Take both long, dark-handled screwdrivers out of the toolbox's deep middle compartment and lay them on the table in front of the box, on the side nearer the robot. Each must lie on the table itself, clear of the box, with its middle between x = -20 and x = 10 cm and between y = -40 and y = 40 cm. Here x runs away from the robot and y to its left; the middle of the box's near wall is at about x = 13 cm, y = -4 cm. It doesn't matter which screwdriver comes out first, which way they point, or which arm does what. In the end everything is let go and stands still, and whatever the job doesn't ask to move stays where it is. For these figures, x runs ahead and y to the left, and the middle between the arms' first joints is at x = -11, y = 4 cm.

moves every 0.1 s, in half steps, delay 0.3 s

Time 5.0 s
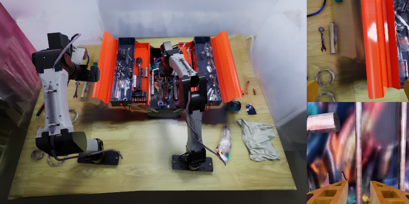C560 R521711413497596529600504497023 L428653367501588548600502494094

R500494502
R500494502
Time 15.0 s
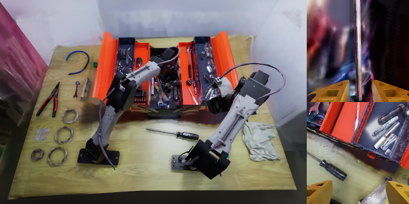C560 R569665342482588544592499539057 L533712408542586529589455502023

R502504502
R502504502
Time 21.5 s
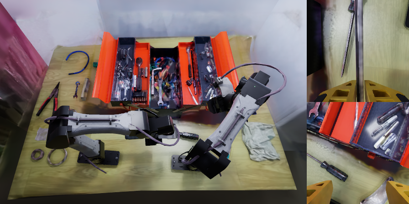C560 R570665342481588544593501537057 L508699316527593524504524403007

L466574496508514497494
L488542499506510494494
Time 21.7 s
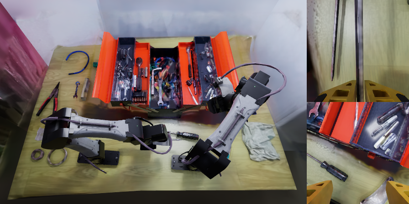C560 R570665342481588544593501537057 L503712315528593525498526404007

L496530500506508494494
L496518500504506496494
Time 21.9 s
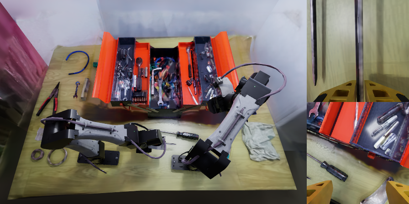C560 R570665342481588544593501537057 L498722314527593525494527404007

L496506500504506498494
L500498500504506496494
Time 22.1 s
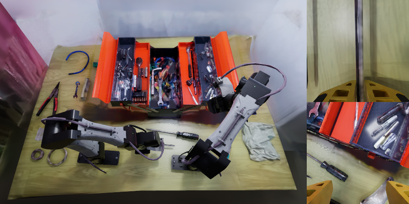C560 R570665342481588544593501537057 L498727314529592525493528404007

L502496500504504496494
L502496502504504496494
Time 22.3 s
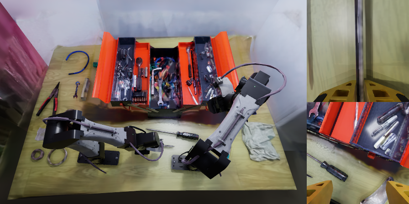C560 R570665342481588544593501537057 L497728314529593525493528404007

L502496502504504494494
L502496500504504496494
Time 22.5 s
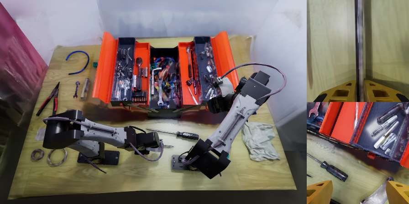C560 R570665342481588544593501537057 L497728314528593525492528404007

L500494500
L502494502
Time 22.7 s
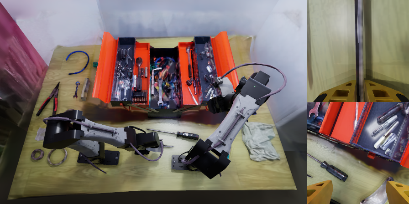C560 R570665342481588544593501537057 L497728314529593525492528404007

L502494502
L502496500
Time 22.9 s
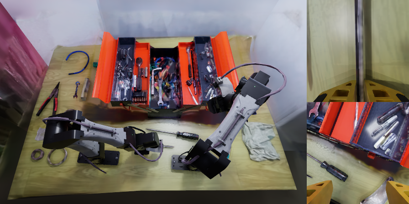C560 R570665342481588544593501537057 L497728314529592525491529405007

hold
hold
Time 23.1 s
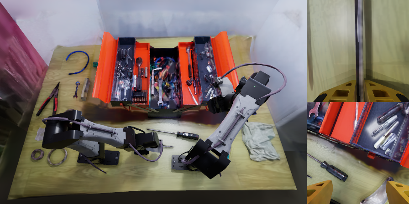C560 R570665342481588544593501537057 L497728314530592525491529405007

hold
L502500500500500498530
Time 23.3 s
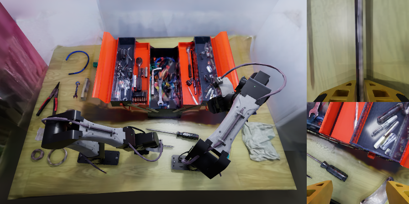C560 R570665342481588544593501537057 L497728314530592526491530405007

L502500500500500498530
L500500500498500500519
L496502498
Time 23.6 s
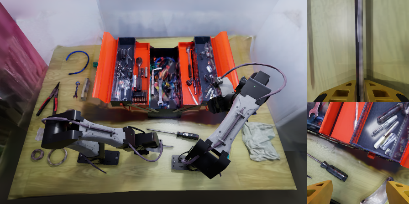C560 R570665342481588544593501537057 L497727314531592526491530405016

L498504498
L498502498
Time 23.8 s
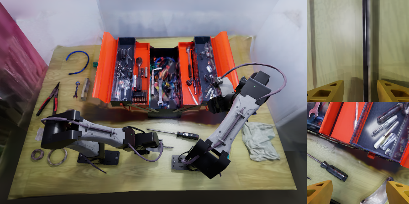C560 R570665342481588544593501537057 L498727314532591526491530405035

L504482494
L511460489
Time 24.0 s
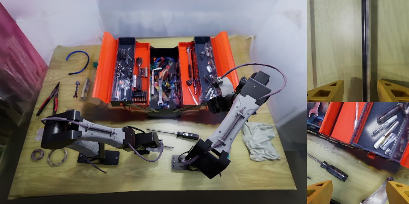C560 R570665342481588544593501537057 L498727314532591526491530405035

L518410477
L530368466499498488500
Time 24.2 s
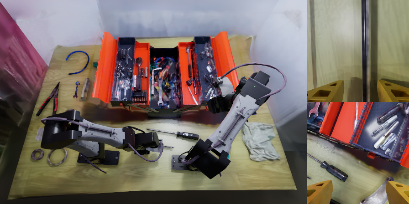C560 R570665342481588544593501537057 L497727314530592526491530405035

L513350483497486482500
L494350504493472480500
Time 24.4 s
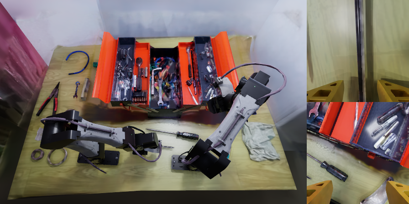C560 R570665342481588544593501537057 L495725313525593525488529405035

L459372545485452483500
L437392576479438481500
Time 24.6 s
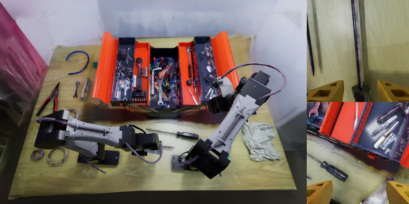C560 R570665342481588544593501537057 L495712309526594524486528405035

L420406592473432482500
L416410590469436482500
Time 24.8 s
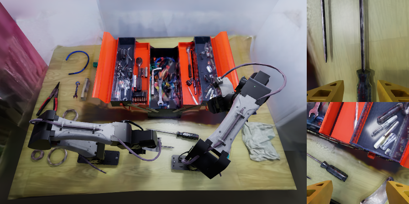C560 R570665342481588544593501537057 L492704310526594524492527404035

L429418577471448482500
L440426568475460482500
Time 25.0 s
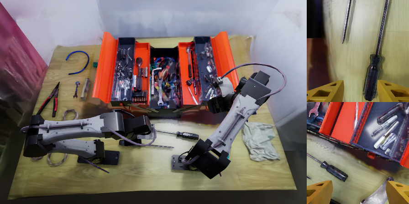C560 R570665342481588544593501537057 L484696319523594525513523404035

L465444546481476483500
L480456535485486487500
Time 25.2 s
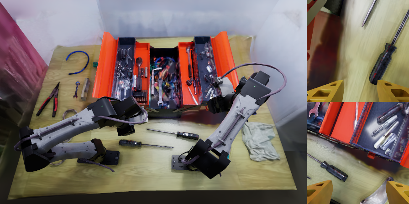C560 R570665342481588544593501537057 L475689327520595523536515408035

L497474516491498489500
L507480510495502490500
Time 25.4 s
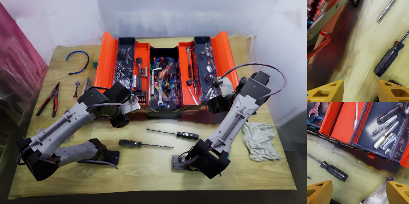C560 R570665342481588544593501537057 L467683334520596520552507415035

L510484503497504492500
L510486503498502494500
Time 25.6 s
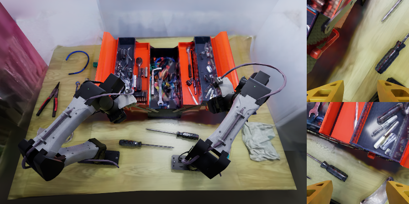C560 R570665342481588544593501537057 L466682336520596517554504416035

L508488503
L506488504
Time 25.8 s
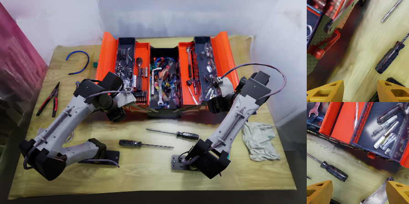C560 R570665342481588544593501537057 L466681336521596516553502415035

L504490504
L504494502
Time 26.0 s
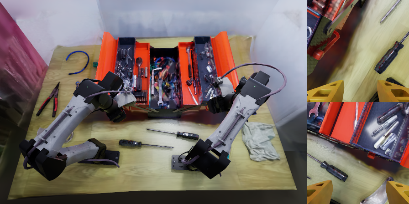C560 R570665342481588544593501537057 L466681336522596516553502415035

hold
hold
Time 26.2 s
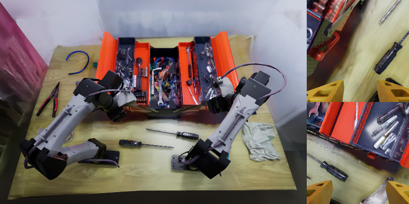C560 R570665342481588544593501537057 L466680336523596516553501415035

hold
hold
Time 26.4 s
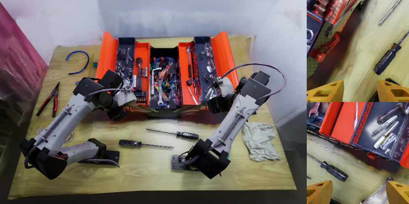C560 R570665342481588544593501537057 L467680336524596515553500415035

hold
hold
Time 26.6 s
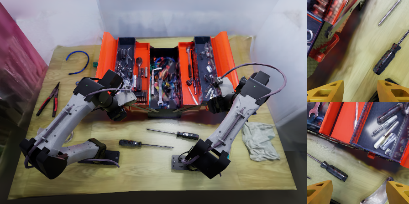C560 R570665342481588544593501537057 L467680336524596515553500415035

hold
hold
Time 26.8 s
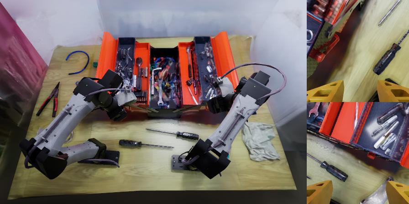C560 R570665342481588544593501537057 L467680336524596515553500415035

hold
hold
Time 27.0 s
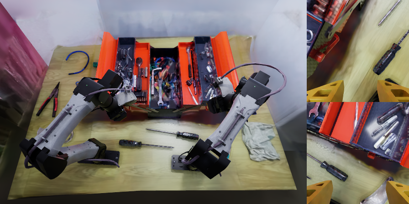C560 R570665342481588544593501537057 L467680336524596515553500415035

hold
hold
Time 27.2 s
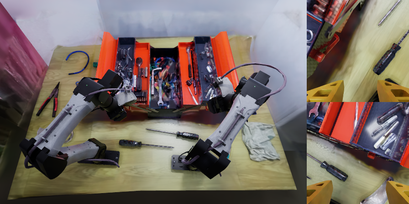C560 R570665342481588544593501537057 L467680336524596515553500415035

hold
hold
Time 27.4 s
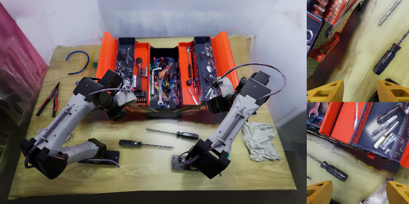C560 R570665342481588544593501537057 L467680336524596515553500415035

done
